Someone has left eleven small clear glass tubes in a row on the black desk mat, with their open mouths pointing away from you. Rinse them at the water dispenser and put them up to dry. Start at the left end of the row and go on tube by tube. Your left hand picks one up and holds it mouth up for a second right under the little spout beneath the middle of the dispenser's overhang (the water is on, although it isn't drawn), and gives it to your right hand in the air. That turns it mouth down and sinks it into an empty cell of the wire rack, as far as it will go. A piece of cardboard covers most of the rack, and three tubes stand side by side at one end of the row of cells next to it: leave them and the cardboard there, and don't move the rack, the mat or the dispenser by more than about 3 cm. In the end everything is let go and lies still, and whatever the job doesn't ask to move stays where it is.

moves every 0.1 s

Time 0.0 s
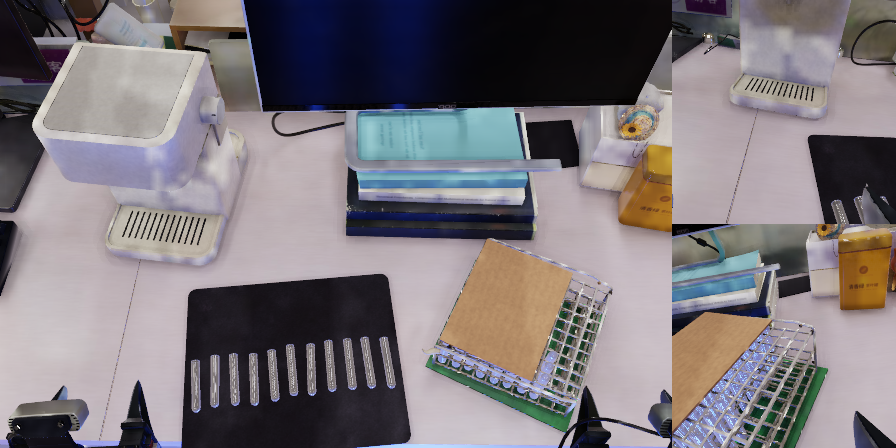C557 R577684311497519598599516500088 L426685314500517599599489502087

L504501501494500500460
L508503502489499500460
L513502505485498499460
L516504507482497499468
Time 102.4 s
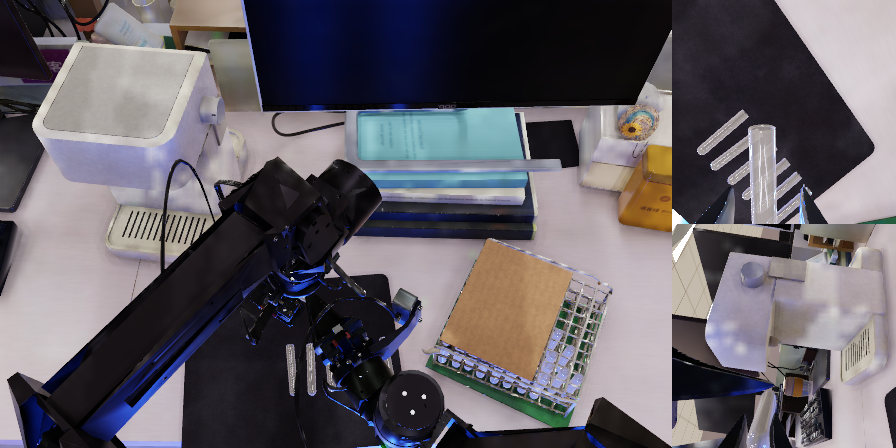C557 R488674338446494584510599514010 L482675341485595527553485583029

R505500498501498496500
R511498493502494492500 L499500501
R517497491503491488500 L498499501500501500500
R525496489503489485500 L496500502500503500500
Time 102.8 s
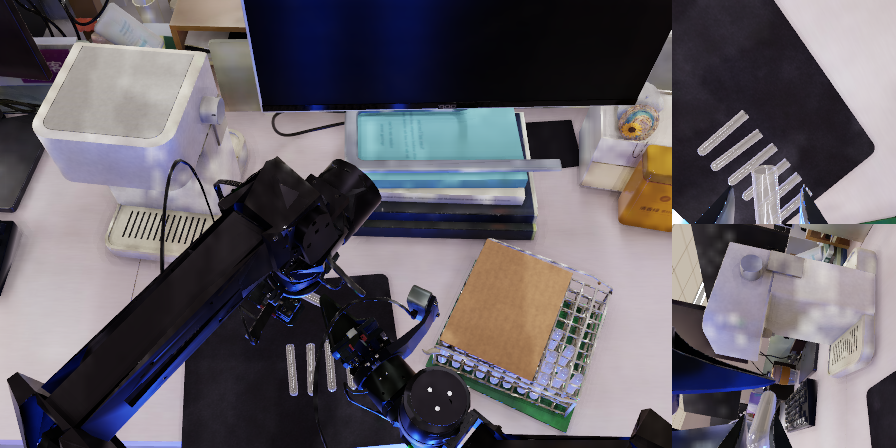C557 R493673336440498580520597517010 L482675341485595527554485583029

R531497488503488484500 L494501503500505501500
R523499490502490488500 L496500503500504500500
R523500492502490488500 L496502501500506500500
R528501491502488485500 L495504500499509500500
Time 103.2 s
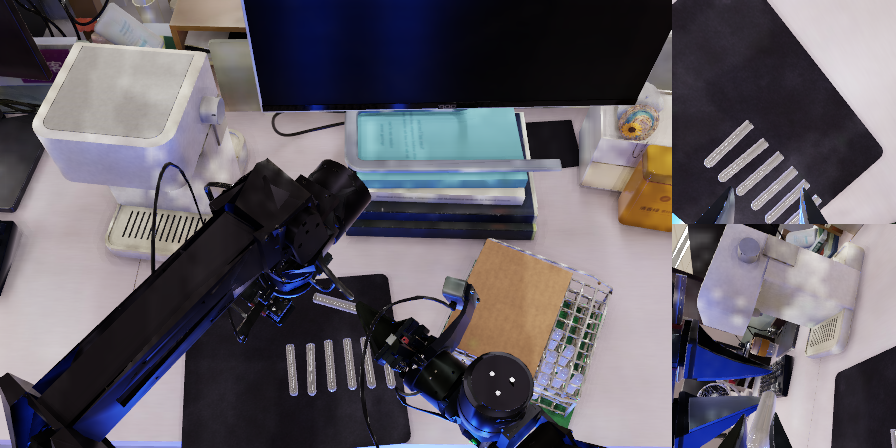C557 R505671333431506572533592523010 L479676341485595527559487580029

R524500493502491488500 L497503500499508500500
R523502492502490487500 L498508498499509500500
R529503492502489485500 L498515494499510500500
R524501494502491488500 L500512495500508500500
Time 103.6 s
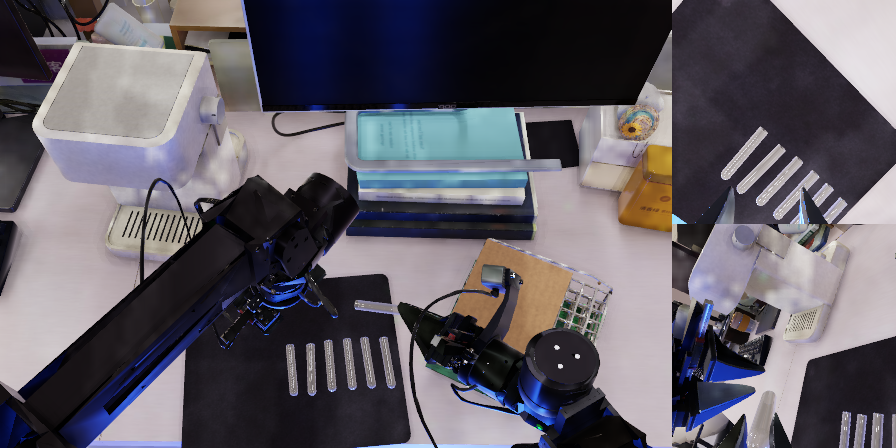C557 R516670331426515565544584530010 L477680340486595526567490573029

R524503493501490488500 L502511496500508499491
R529501493502488486500 L502514494500510500491
R524499494502491489500 L502511494500509500495
R523501493501489488500 L504512494500509499500
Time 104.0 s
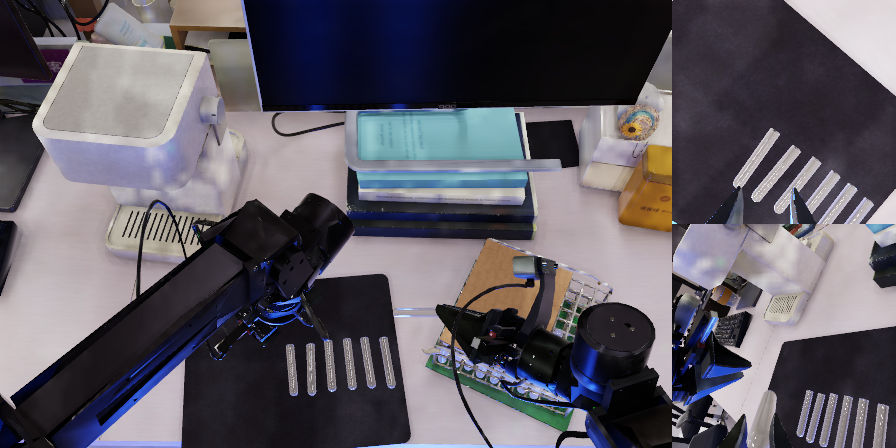C557 R526669330422525558553576537010 L477685337487595527574492566021

R530502494502488486500 L504514493500510499500
R525501494502490489500 L504512494499508500500
R524503492501489489500 L505512495499509500500
R530501493502488487500 L505514493499510500500
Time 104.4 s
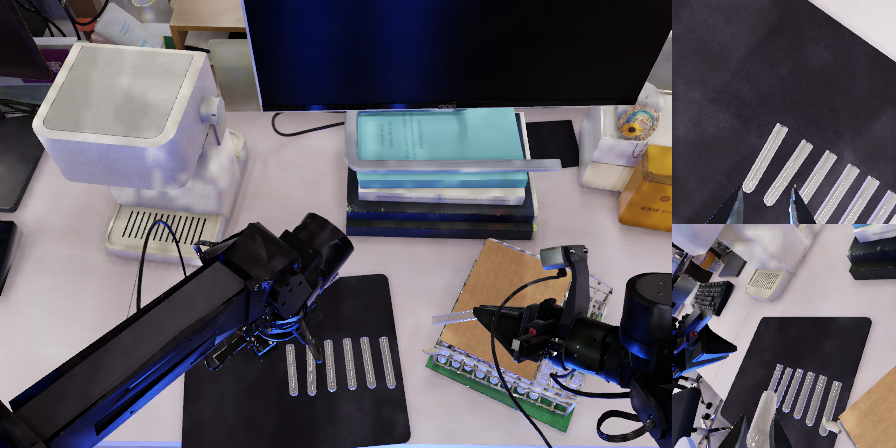C557 R538669330421536550560566546010 L477691335488596527581494558021

R524501494502490489500 L504512494499508499500
R524505492501489489500 L505512494500508499500
R529504493501488487500 L505514493500510500500
R524503493501490490500 L505512494500508500500
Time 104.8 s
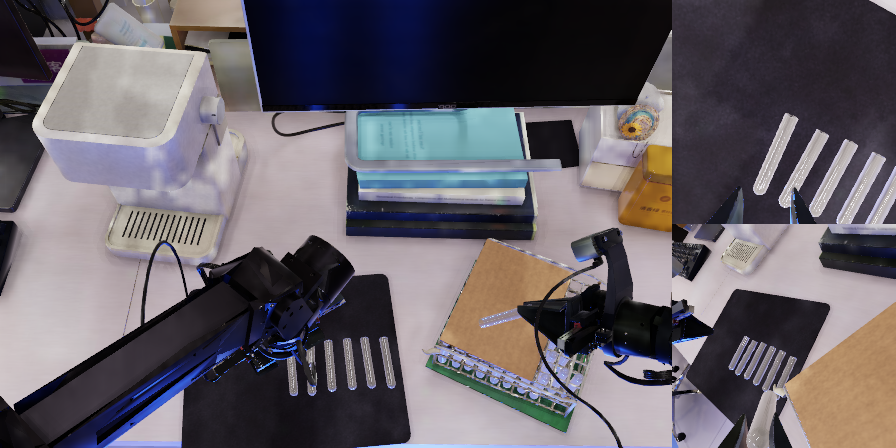C557 R549669330424548543565554554010 L477696331489596526587496550021

R523505491501488490500 L505510496500509500500
R529505493502487489500 L505510496500510500500
R523503494502490492500 L504508497499508500500
R520506493501489490500 L504508497499509499500
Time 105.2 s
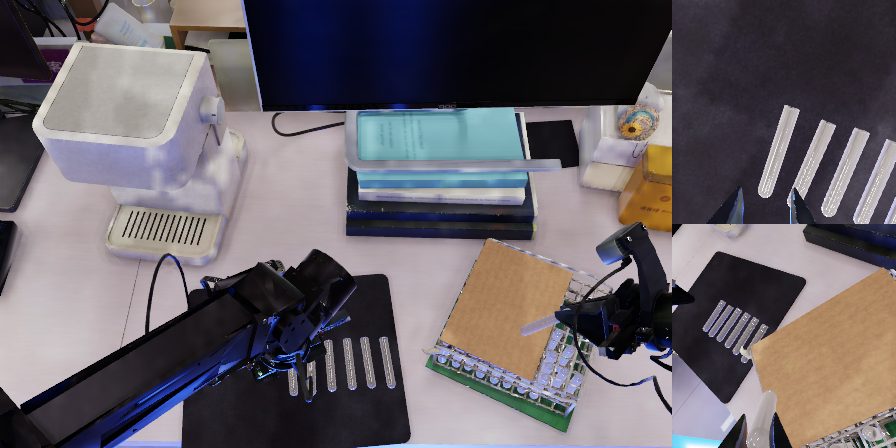C557 R559671329426557537565544562010 L478700330490596527591498542021

R523507495502488486500 L504510497499511500500
R516506494501492491500 L504507498499508500500
R512506494501491491500 L504505499499508500500
R513507496501490488500 L503507498499510500500
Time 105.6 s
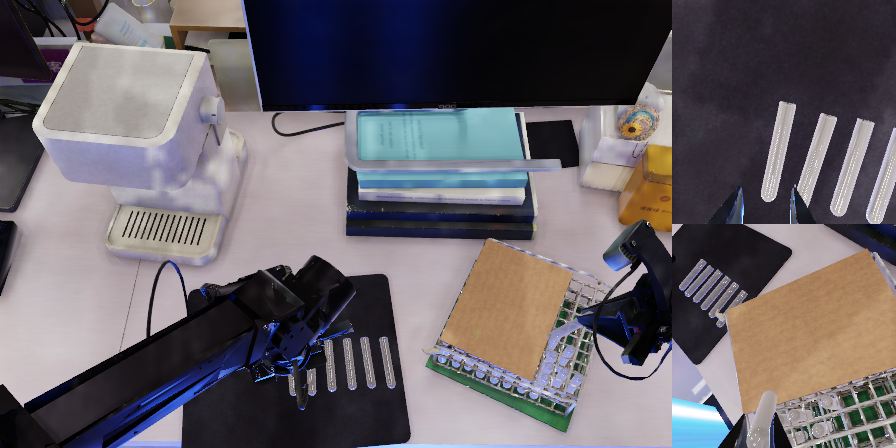C557 R567674329433568529562530572010 L478702329492596526595499531021

R510506496500492491500 L503506498499508500500
R508507495500492490500 L503505499499509500500
R507508495501491489500 L503505499499510500500
R506507496501493491500 L503504499499508500500
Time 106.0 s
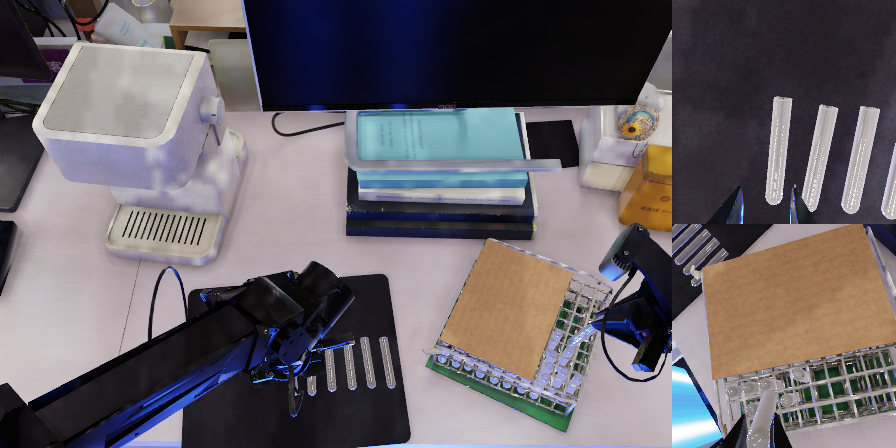C557 R571676329441577525559519579010 L478704329493596526598501522021

R503506496500492491500 L503503499499507499500
R502506496501492490500 L503504499499506499500
R501506496500492491500 L502504499499505499500
R501507496501492490500 L502503500499504500500
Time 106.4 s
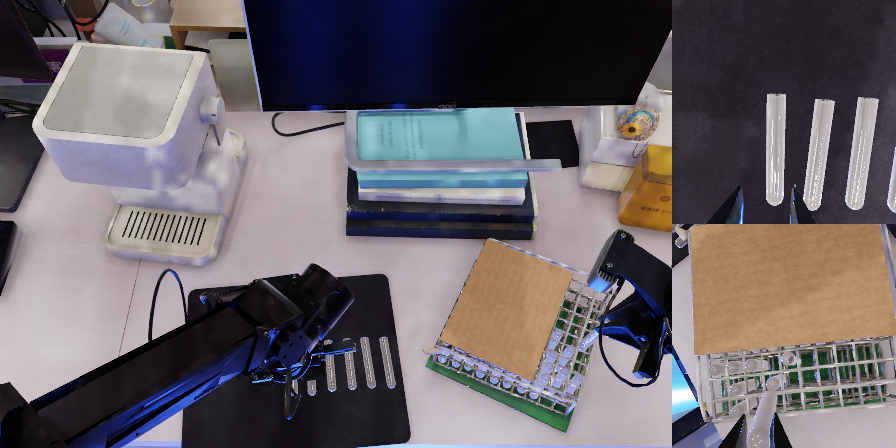C557 R572679329451585521551508585010 L479705328494597525599502515021

R501507497501491488500 L502503500499504500500
R500504497501494492500 L502502500
R500503497500497496500 L502501500
R499503497500497498500 L502501500
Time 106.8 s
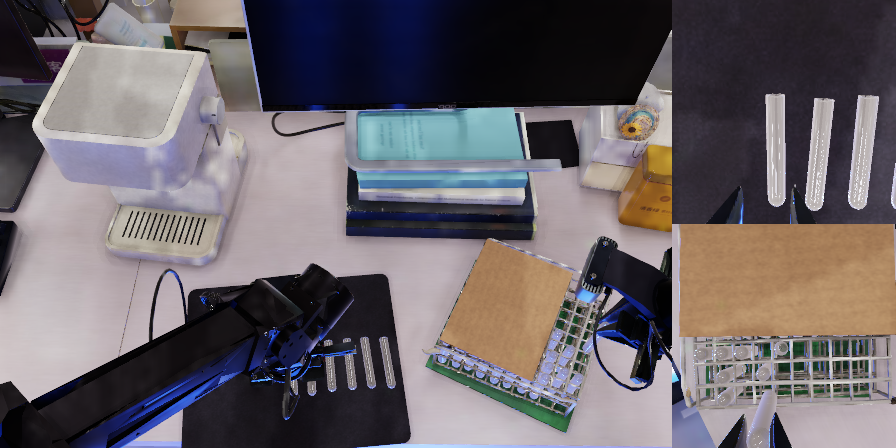C557 R573681329459589519545501589010 L479706328494597525599503512021

R498502496 L502502500
R497500496 L502501500
R498500496 L502501500
R498500496
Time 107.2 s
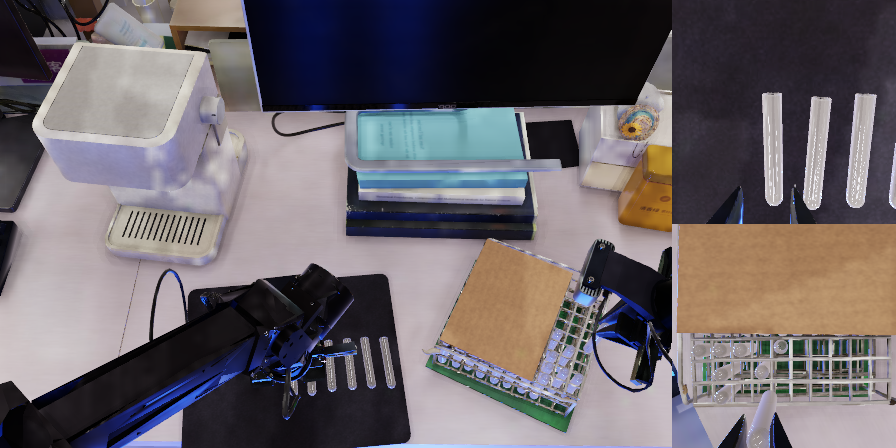C557 R573682329460590519544500590010 L479706328495597525599502512021

R498500496
R498499497
R498499497
R498499498
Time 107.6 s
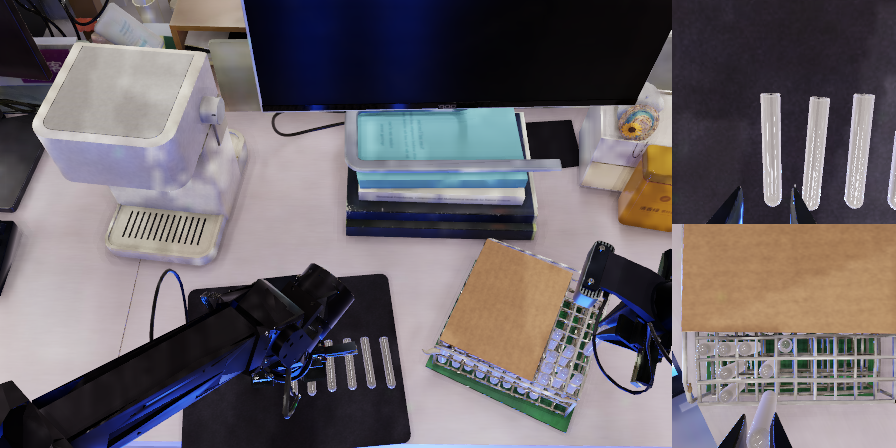C557 R573682328460590518544501590010 L479706328495597525599502512021

hold
hold
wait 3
R500501500
R501502500
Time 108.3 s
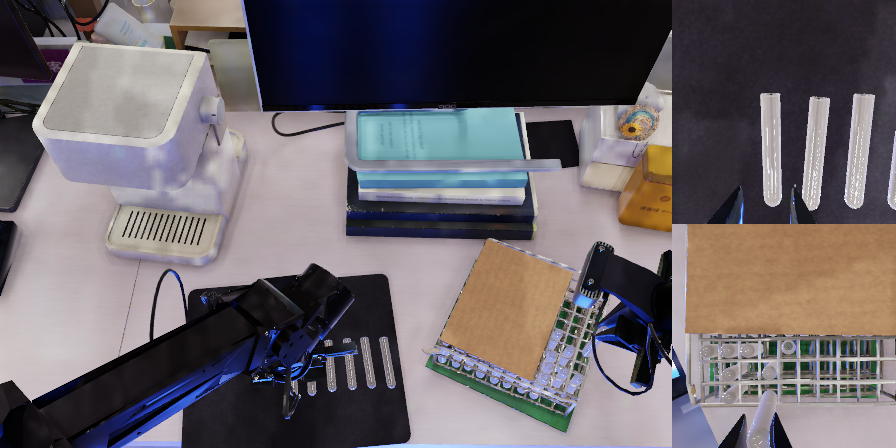C557 R572682328459589518544502590010 L479706328495597525599502512021

R501505500
R500507501
R500507502
R501507502
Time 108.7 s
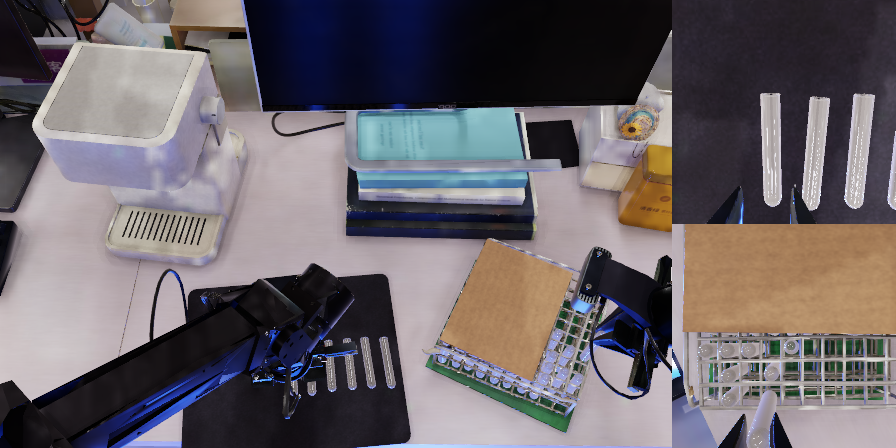C557 R572684327459589517543503590010 L479706328495597525599502512021

R501506502
R500506502
R501508501
R501507501
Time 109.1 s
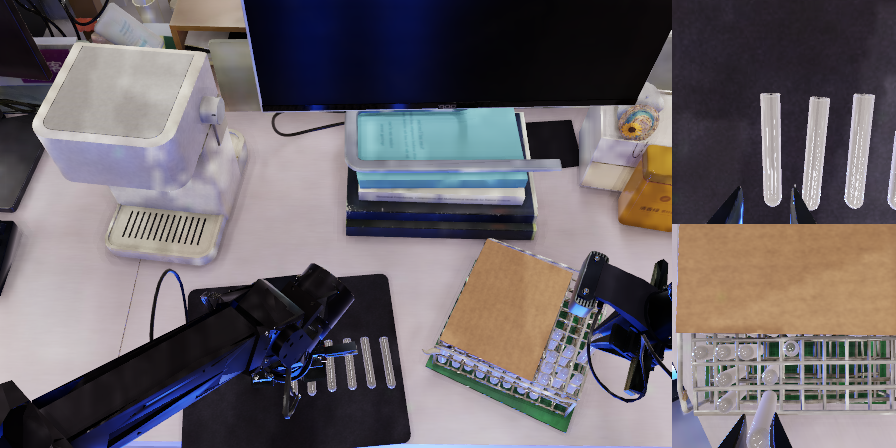C557 R572686327458589518543502590010 L479706328495597525599502512021

R501504501
R502502501
R502501501
R501501501
hold
R501501501
R501501501
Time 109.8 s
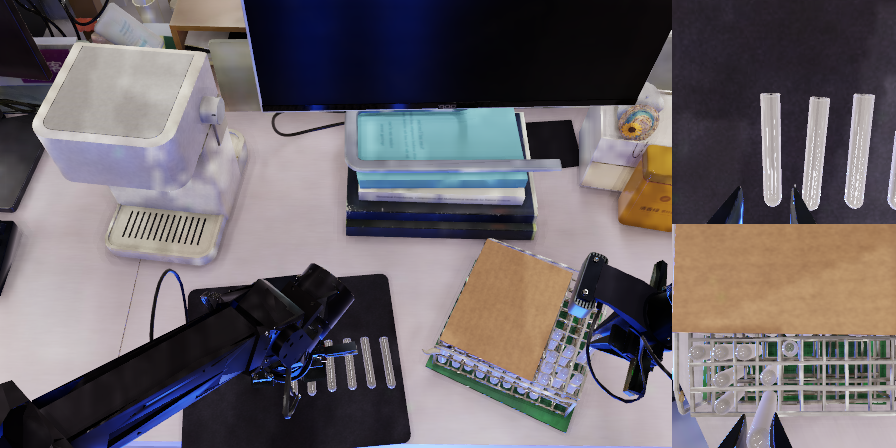C557 R572687327458589518543502590010 L479706328495597525599502512021

hold
hold
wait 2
R500504500 L499506502
R501508500 L499511503
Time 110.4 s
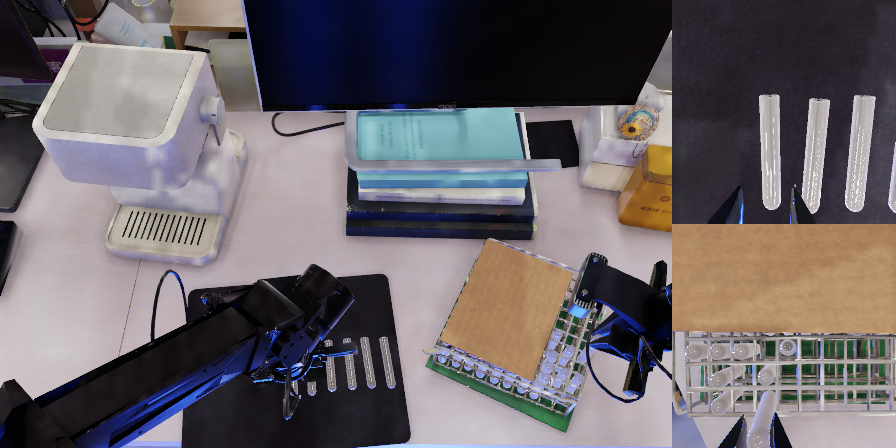C557 R573688328459589518543502590010 L479707328495597525599502512021

R500513500 L499517505
R500516500 L500519506501499499500
R500517500 L500517506
R500517501 L500513505
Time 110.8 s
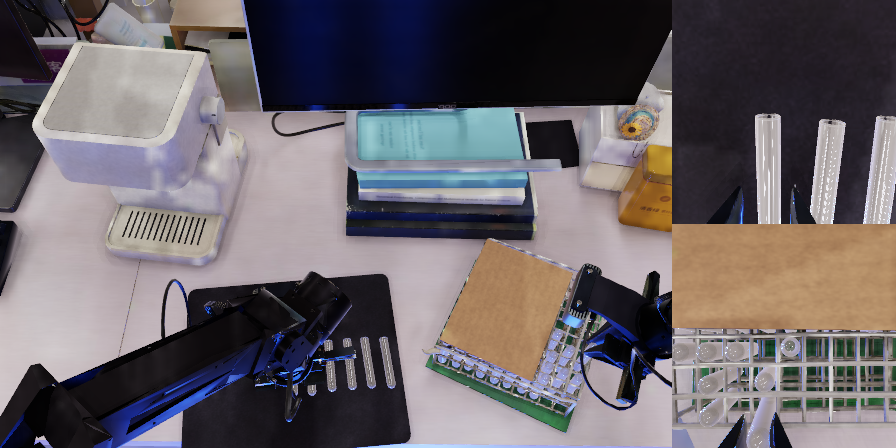C557 R573694327459589518543502590010 L479714330495597525599502513021

R500513501 L500508504
R500510501 L500505503
R500507500 L500503502
R500505500 L500504502
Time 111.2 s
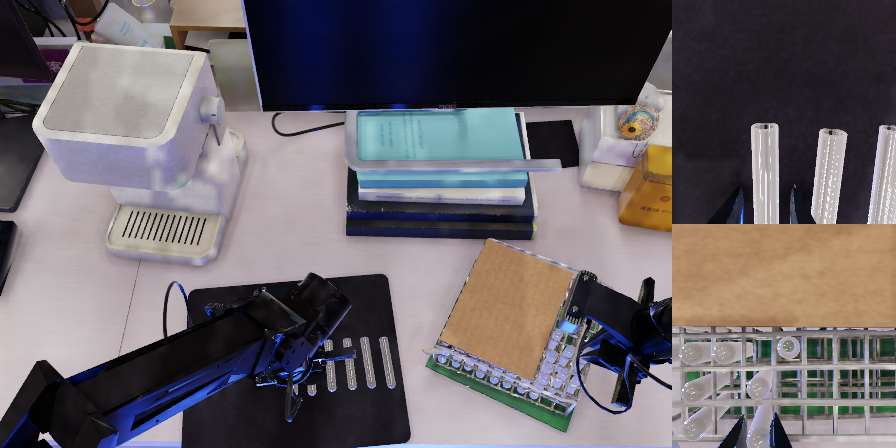C557 R573697328459589518544502590010 L479715330496597525599501513021

R500502500500501500514 L500503502500500500487
R500501500500500500508 L500503502500500500487
L497503501500500501494
L495503500
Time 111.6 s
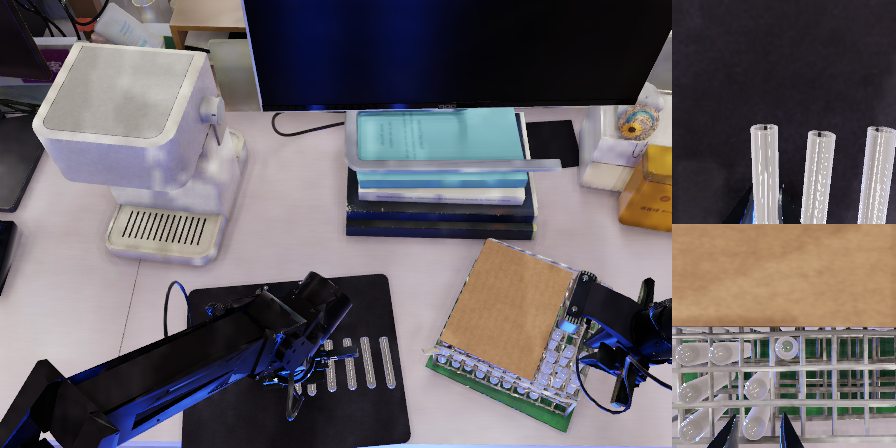C557 R573698328459589518544502590019 L480715331497597525599499512010

L496503500
L496503500
R500497499 L495498501502500502500
R500493499 L494492501505500502500
R500482499 L488481505512501503500
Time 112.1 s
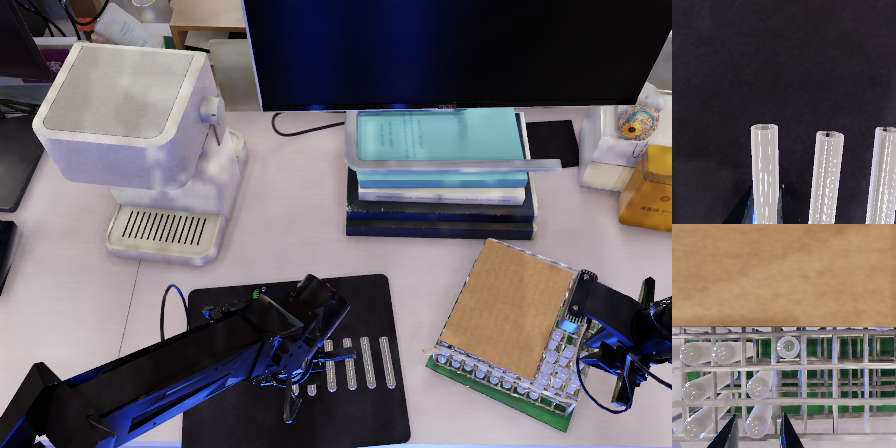C557 R573696328459589518544502590019 L478715331496596528599501512010

R500474500 L485470509517502502500
R499468499 L478462519521502499500
R499468497 L468462525522503499500
R499474497 L465469527520502500500
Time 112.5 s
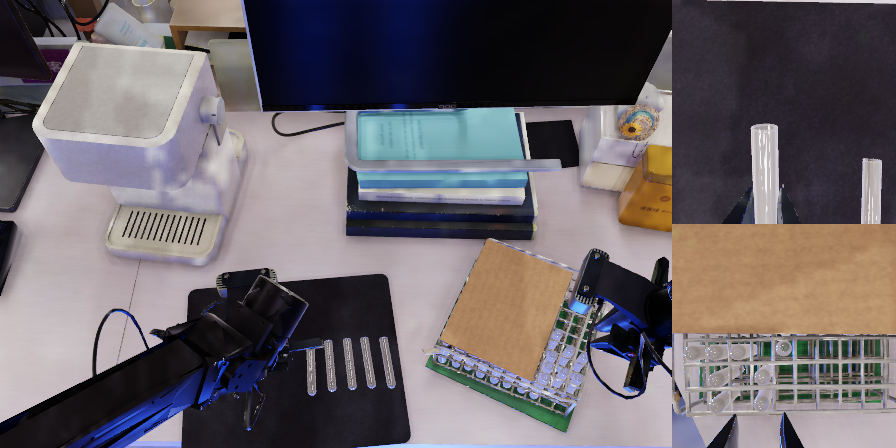C557 R573685328459589519544502590019 L467704336496587550599499510010

R499481497 L471475525517503501500
R500485497 L474478523515503500500
R500489498 L474479524515503500500
R500492499 L475481525516504499500
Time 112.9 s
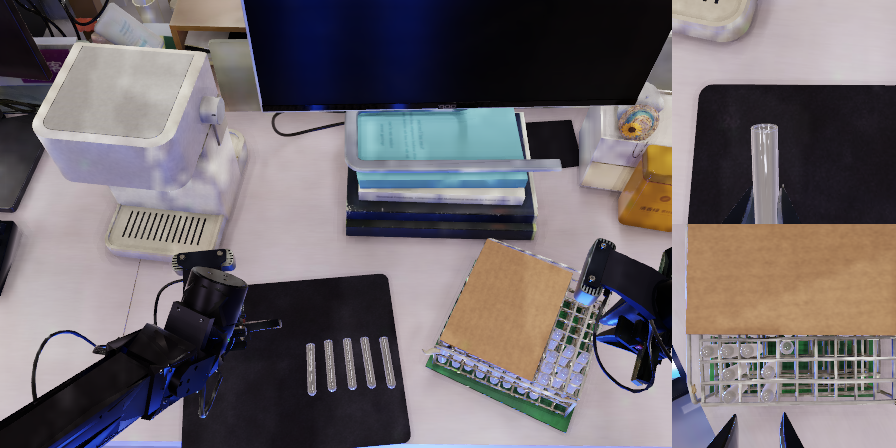C557 R573681328459589518544502590019 L455698345496577564600498508010

R500493499 L476482525516504499500
R500495499 L477481527516504499500
R500497499 L477481529516504499500
R500498499 L477481528516505499500
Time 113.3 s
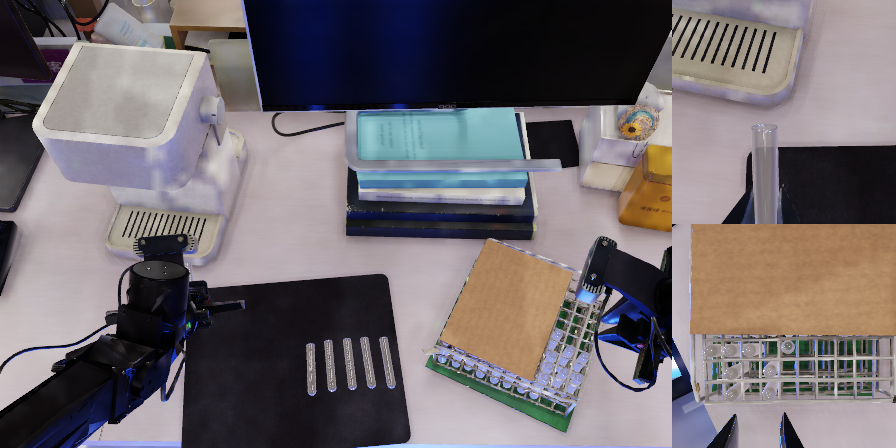C557 R573679328459589518544502590019 L444695353498565576600497506010

R500498500 L478483530516505499500
R500498500 L480484531516505500500
R500498500 L480484531517504500500
L481483533519504500500
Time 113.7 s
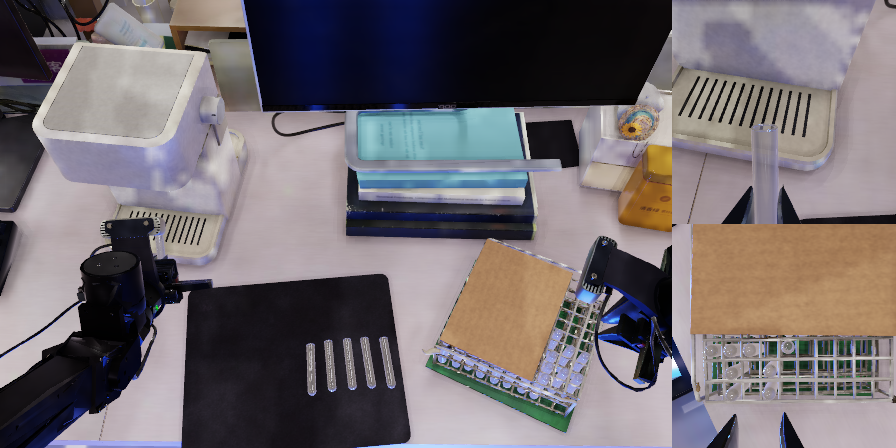C557 R573679328459589518544502590019 L434693364499552586600496503010

L482483535521505500500
L492484524516505500500
L495483522518505500500
L496483525520505500500
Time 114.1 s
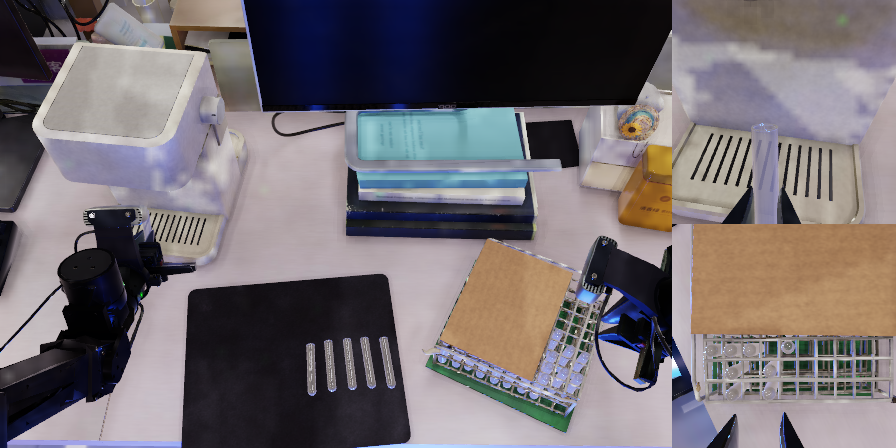C557 R573679328459589518544502590019 L428692373502535594600496499010

L496486518515503500500
L499482517517503500500
L500481519520504500500
L500484515516504500500
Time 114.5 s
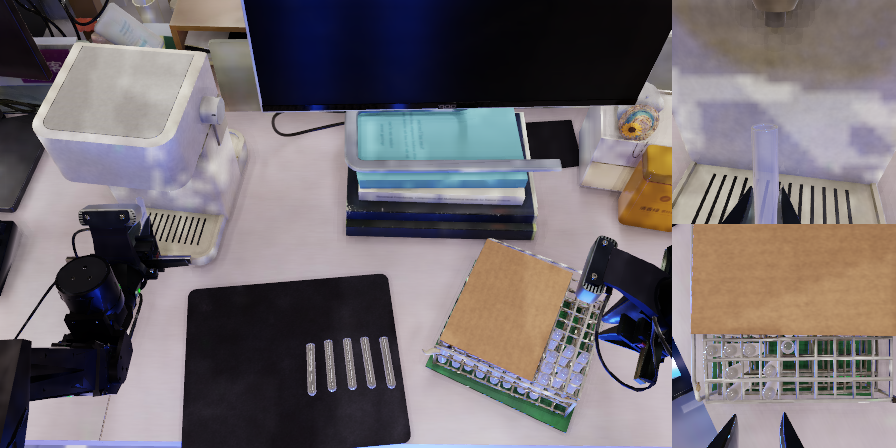C557 R573679328459589518544502590019 L426692379504520598600496497010

L502482513517504501500
L503482513518504501500
L503485511517503501500
L503483510517503501500
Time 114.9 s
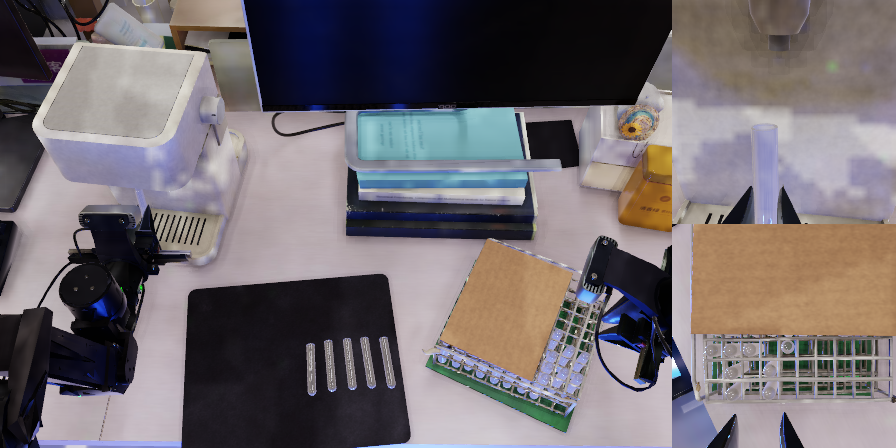C557 R573679328459589518544502590019 L426691384506504600600497494010

L504483509517504501500
L504485507515504500500
L504485506513503500500
L504485505511503500500
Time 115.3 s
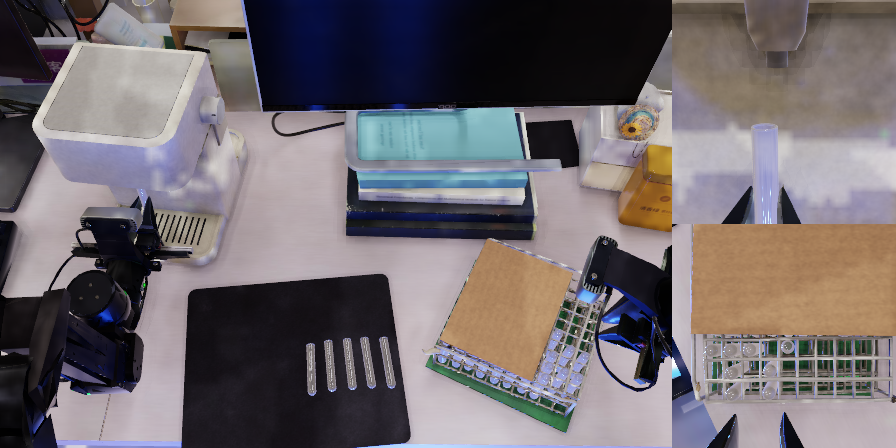C557 R573679328459589518544502590019 L426690386508490599600499492010

L504487503508502500500
L504489501505502500500
L504490500504502500500
L504490500504502500500
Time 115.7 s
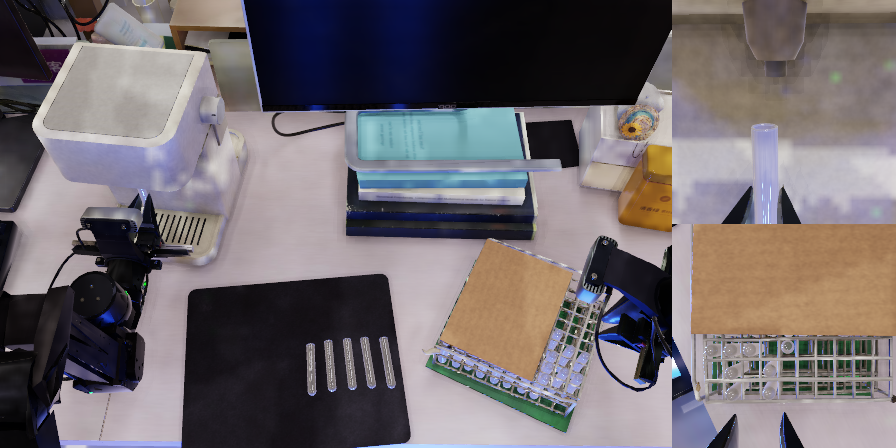C557 R573679328459589518544502590019 L426689387508487599600499492010

L504490500504502500500
L504491500503502500500
L503493500
L502495500
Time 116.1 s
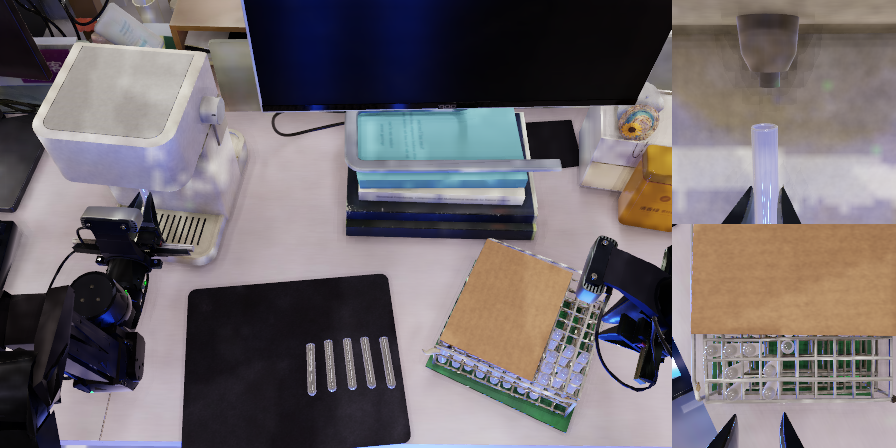C557 R573679328459589518544502590019 L427688387509485598600499490010

L501495500
L501496500
L501497500
hold
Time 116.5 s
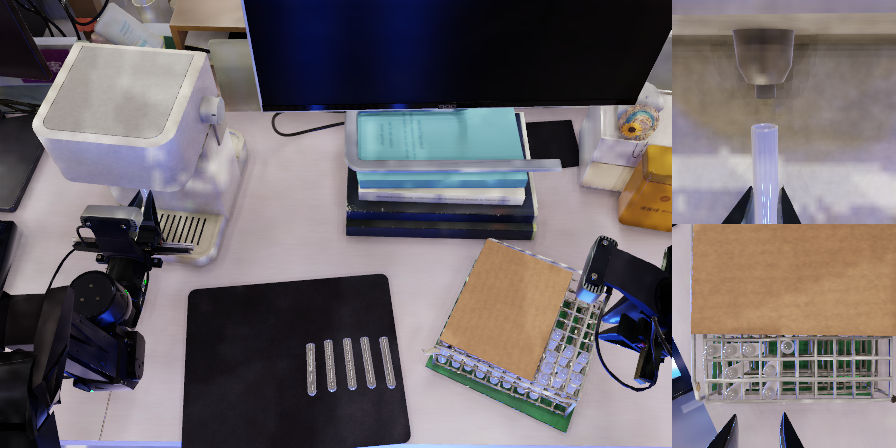C557 R573679328459589518544502590019 L427687387510485598599499490010

hold
hold
hold
R496497499499503504512 L499501495498499499500
R493494498498506507512 L499501491496497497500
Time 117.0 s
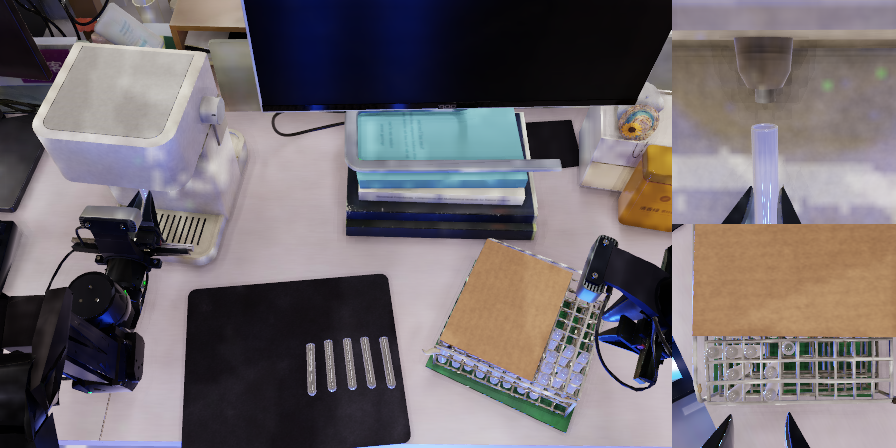C557 R572678328457589518545503589026 L427686386509485598600498490010

R484491497497509513508 L501502482491495494500
R478491496496512517500 L501504476487492492500
R471491497496512518500 L508502472485491492500
R467491499496512517500 L512502470484491491500
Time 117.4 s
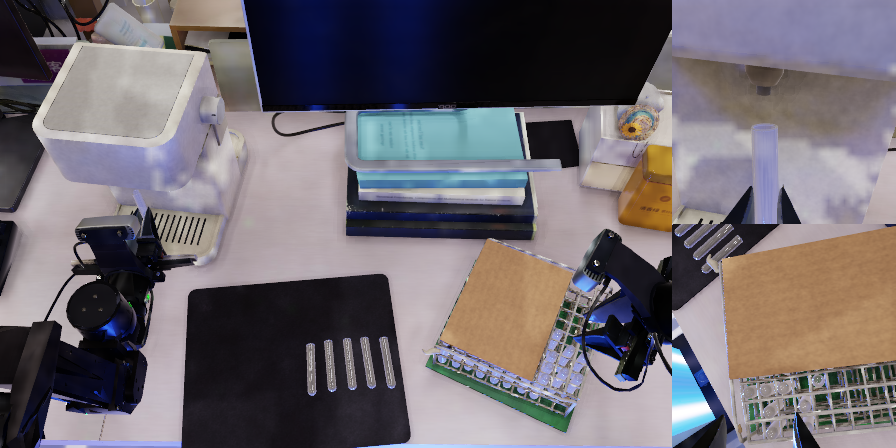C557 R564675326444580522555516582031 L430684376501498600599489499010

R473493500497509512500 L510504477488493493500
R474495501497509512500 L513505480487493493500
R470496501497511514500 L518504478484491493500
R474496501497509512500 L517502482487493494500
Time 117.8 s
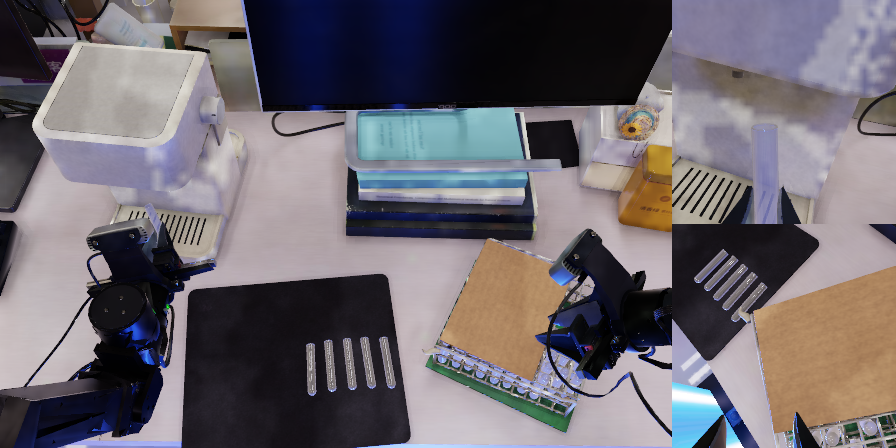C557 R553673326435572526560527575031 L437681368494512599598481509010

R474495503497509513500 L517506482486492494500
R470496502497510514500 L521505480484490493500
R474496502498508512500 L519501484488493494500
R474495504498509513500 L517503485487492494500
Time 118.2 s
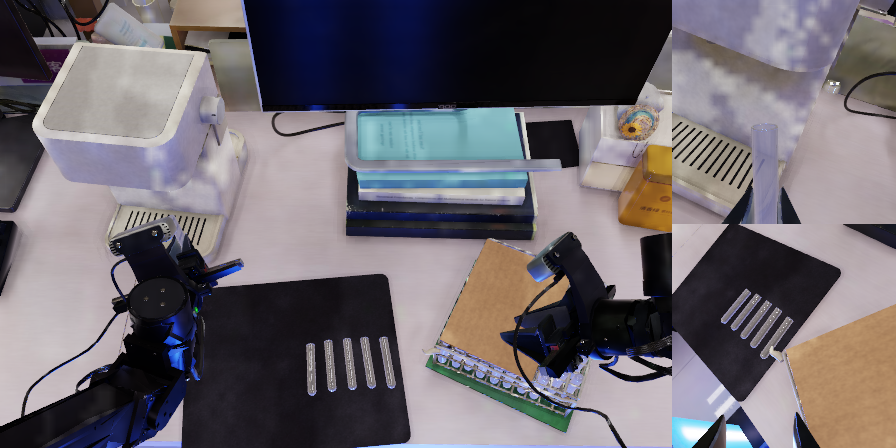C557 R544672325428563531563539568031 L446679361487527595595475520010

R470497504497511514500 L522503483484490494500
R474496504498509512500 L520501485487492495500
R474495506498509513500 L518503484486492495500
R471496506498511514500 L521502483485490494500
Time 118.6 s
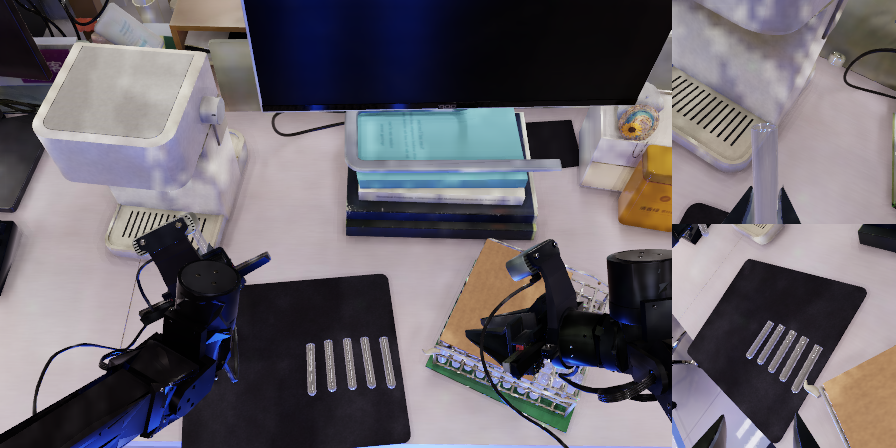C557 R533672325423552536562551559031 L456677356483543589590470532010

R475496506498509511500 L519501485488492495500
R476495509499510512500 L518505484487491496500
R472497508498512513500 L522504483485490495500
R476497507499510511500 L519502484487492496500
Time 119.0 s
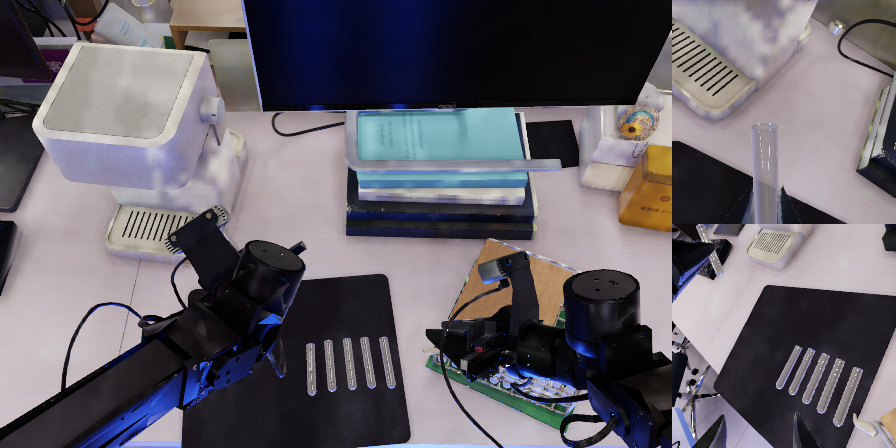C557 R522673326420543542560562551031 L467674352481557580584467543010

R475494509499511513500 L514504484486491496500
R469496510498513516500 L516504484484489495500
R478497508499510512500 L511505487488493497500
R478494510500511513500 L507507487487493497500
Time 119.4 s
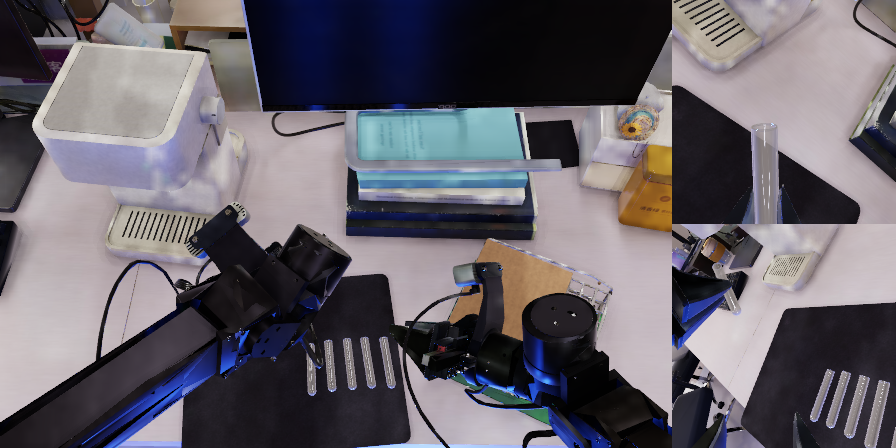C557 R513673327420533550556572542031 L473674348479569569577468555010

R470496511499513515500 L510504488484491495500
R478497508499510512500 L507504490488493497500
R484494510499511513500 L505507487487493497500
R481495511499513516500 L507506488484492495500
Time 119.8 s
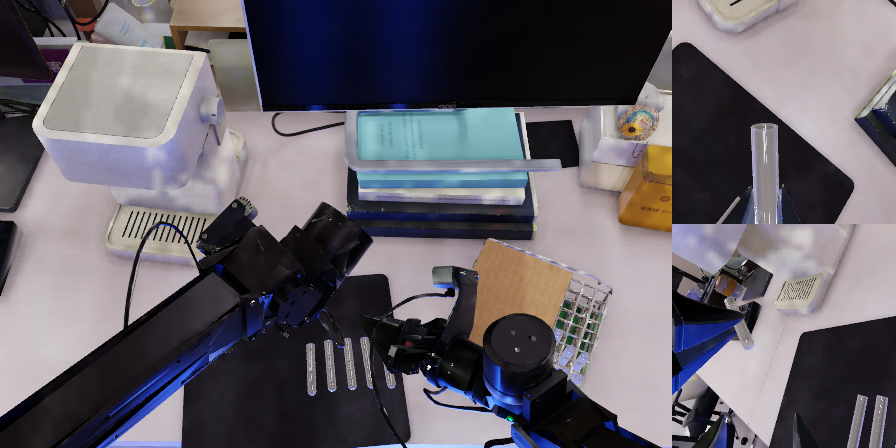C557 R503674329422523558549580534031 L478673345480580556569471566010

R478498509498514519500 L507505488482491493500
R483495510498515520500 L505506487481490493500
R492492508500511514500 L499506490487493497500
R494492507500511514500 L499506490488495498500
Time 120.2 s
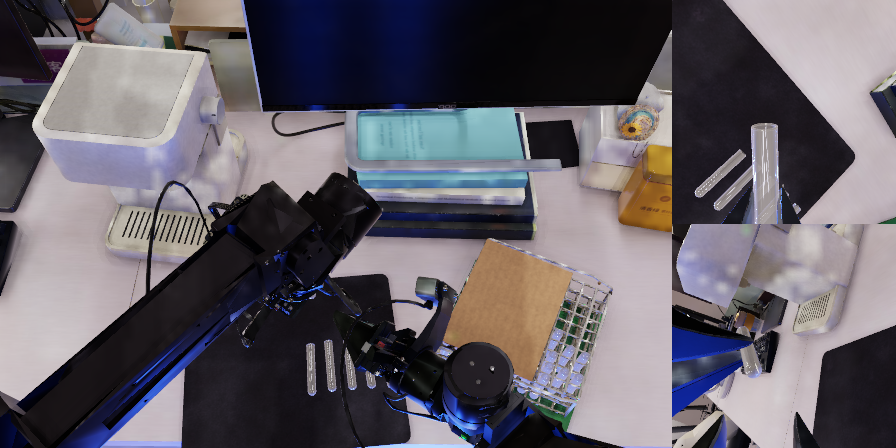C557 R497675331427513567539588525031 L482673343484590541560476577010

R493494507499512516500 L500505491488495498500
R495496506499510513500 L499505492490496499500
R498493506499510513500 L497506492493497501500
R497493507499511515500 L498504494494498501500
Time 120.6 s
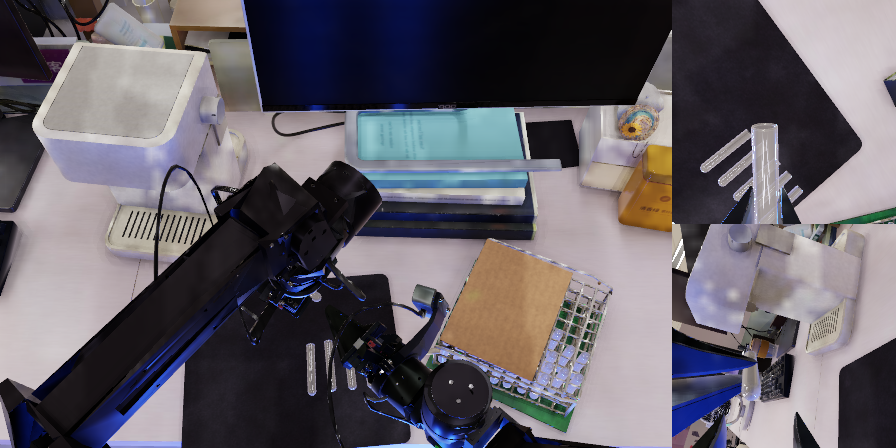C557 R494675333434504575528594519031 L483674342487594531554480582010

R497495505499510514500 L498504495495498502500
R498494506499510514500 L496504495496499502500
R498493506499510514500 L495504495497499503500
R499495505500508512500 L495504496497500503500
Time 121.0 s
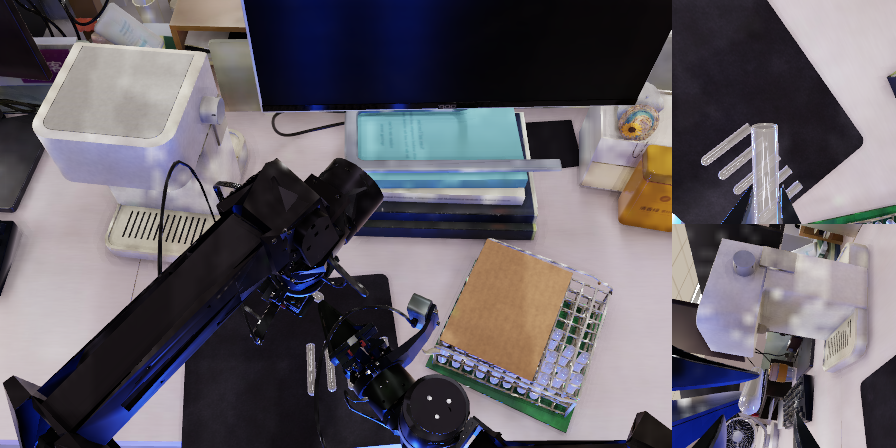C557 R492675335442498582516598514031 L484674341488595529553482583010

R500495504500506509500 L495504497498500503500
R501495503500504506500 L495504497498500503500
R502495501501503504500 L496503498498500503500
R503497501501502503500 L497502499
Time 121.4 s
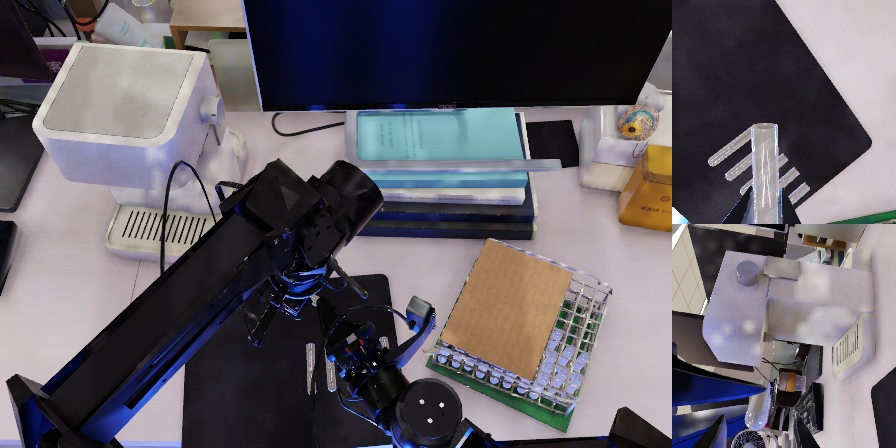C557 R492675335445496583512598513031 L483675340486595527554484583010

R502497501501502503500 L498501500
R502497501
R502498500
hold
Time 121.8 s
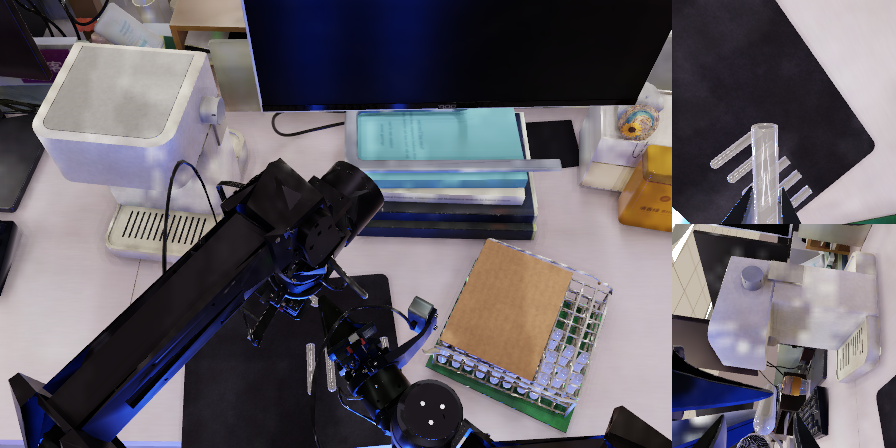C557 R492674335446494584510598514031 L483675340485595527554485583010

hold
hold
hold
R496501503
R492502506
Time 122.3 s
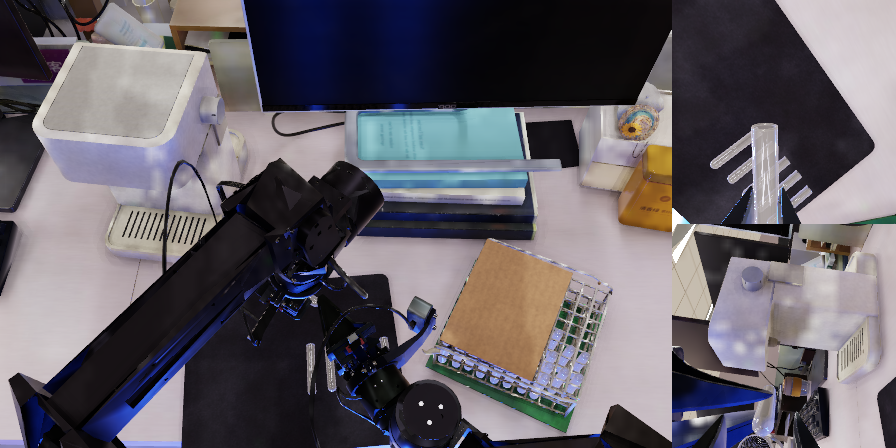C557 R491674336447493584510599514031 L483675340485595527554485583010

R490501506
R491501506
R493501504500500499491
R496501503499500499491
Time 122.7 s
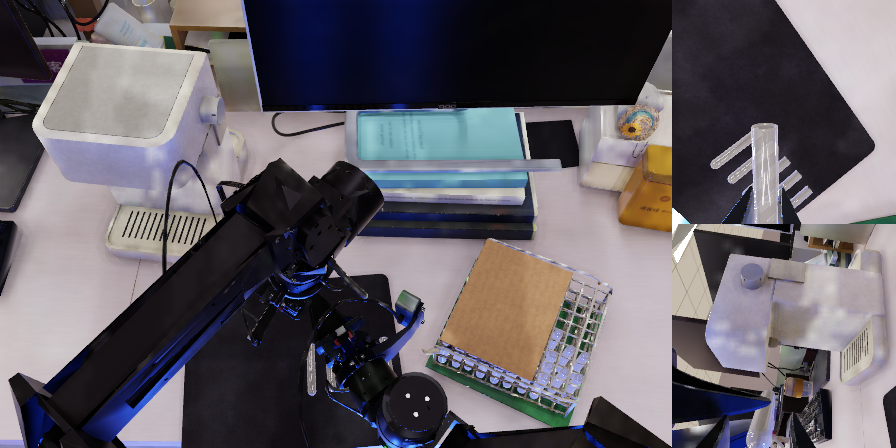C557 R488675338446493584510599514025 L483675340485595527554485583010

R498501502499500499479
R499501501500500499484
R499500501500500499493
hold
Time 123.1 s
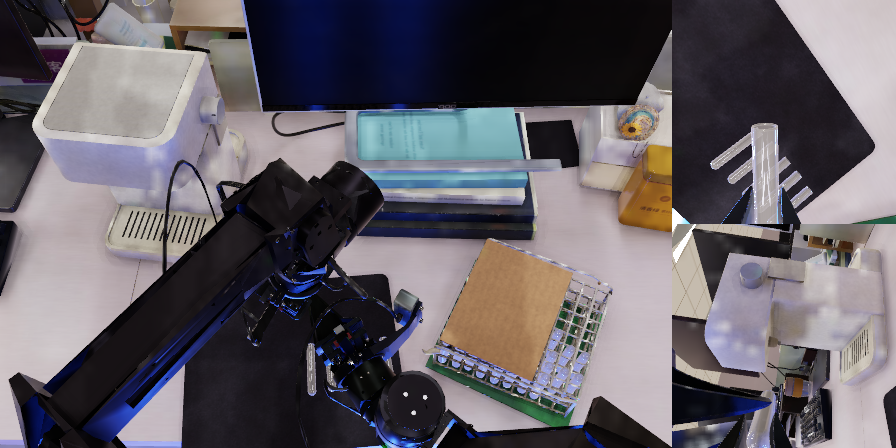C557 R488674338446493584510599514010 L483675340485595527554485583010

hold
hold
R500501500500500499504 L500499500500500499520
L500500500500500499520
